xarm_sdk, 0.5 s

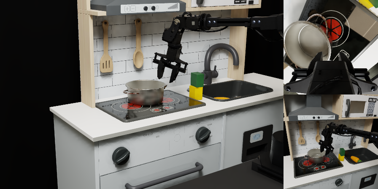R 343 131 89, 23 9 -97, -82 -52 -24, 31. Camera -551 849 355, 79 -55 -27, -58 -82 0
arm.set_servo_cartesian([343.4, 131.4, 89.3, -166.0, -2.6, -58.4])
arm.set_gripper_position(464)

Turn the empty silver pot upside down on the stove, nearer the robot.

arm.set_servo_cartesian([351.0, 139.8, 83.8, -166.1, -0.5, -61.6])
arm.set_gripper_position(453)
